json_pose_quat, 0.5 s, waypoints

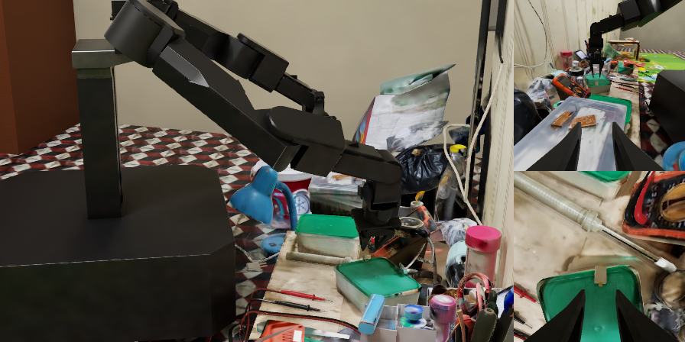R 615 -261 107, -2 35 -94, 100 8 0, 30. L 606 202 227, 0 -100 -3, -100 0 0, 31. Base. Camera 143 -1822 873, 12 93 -34, 99 -13 0
{"right": {"position": [0.615, -0.261, 0.107], "rotation": [0.128, -0.667, -0.723, -0.121], "gripper": 0.030}, "left": {"position": [0.606, 0.202, 0.227], "rotation": [0.491, 0.510, -0.507, 0.492], "gripper": 0.031}, "base": [0.000, 0.000, 0.000]}

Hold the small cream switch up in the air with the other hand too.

{"right": {"position": [0.618, -0.248, 0.085], "rotation": [0.127, -0.667, -0.724, -0.126], "gripper": 0.032}, "left": {"rotation": [0.491, 0.509, -0.507, 0.492], "gripper": 0.032}}
